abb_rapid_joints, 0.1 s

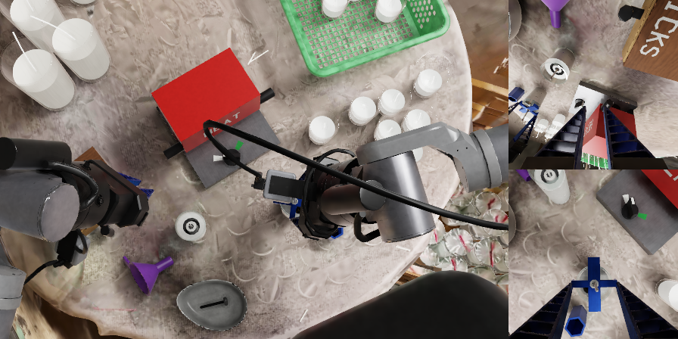R joints -50 -58 74 -124 -41 58 -62, 285 -93 78, 23 34 -91, 84 -55 0, 60. L joints -42 45 -31 -94 70 81 -70, 396 126 131, 3 -34 -94, 86 49 -15, 25. Camera 184 30 1044, 18 -8 -98, -41 -91 0
T_ROB_R: MoveAbsJ [-49.7,-57.6,74.0,-123.8,-41.0,57.8,-62.0], vmax, fine, tool0;
T_ROB_R: g_MoveTo 59.6;
T_ROB_L: MoveAbsJ [-41.6,44.7,-30.7,-93.7,69.5,81.4,-69.5], vmax, fine, tool0;
T_ROB_L: g_MoveTo 25.4;

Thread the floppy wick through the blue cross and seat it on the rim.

T_ROB_R: MoveAbsJ [-49.5,-57.5,74.2,-123.6,-40.8,57.6,-62.2], vmax, fine, tool0;
T_ROB_R: g_MoveTo 52.9;
T_ROB_L: g_MoveTo 26.2;
